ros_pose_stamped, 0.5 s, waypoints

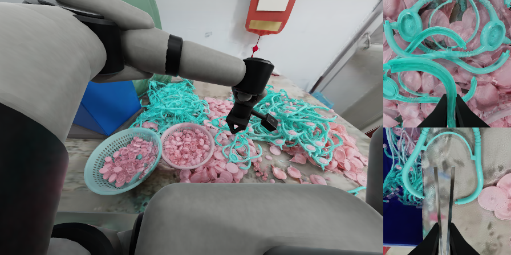R 144 -582 110, 0 -1 -100, 100 3 0, 9. L 366 -110 126, 2 -3 -100, -85 53 -4, 7. Base. Camera 63 59 453, 70 -1 -72, 0 -100 1
right_pose: {position: {x: 0.1445, y: -0.5817, z: 0.1096}, orientation: {x: 0.697, y: 0.717, z: -0.001, w: 0.004}}
right_gripper: {position: 0.0092}
left_pose: {position: {x: 0.3662, y: -0.1096, z: 0.1255}, orientation: {x: -0.484, y: 0.875, z: -0.020, w: 0.001}}
left_gripper: {position: 0.0070}
base: {forward: 0.0000, left: 0.0000, turn_left: 0.000}

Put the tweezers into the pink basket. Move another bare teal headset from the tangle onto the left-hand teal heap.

right_pose: {position: {x: 0.1749, y: -0.4870, z: 0.1395}, orientation: {x: 0.663, y: 0.748, z: 0.014, w: 0.002}}
right_gripper: {position: 0.0000}
left_pose: {position: {x: 0.4024, y: -0.0387, z: 0.1506}, orientation: {x: -0.397, y: 0.917, z: -0.020, w: -0.015}}
left_gripper: {position: 0.0000}
base: {forward: 0.0000, left: 0.0000, turn_left: -0.003}
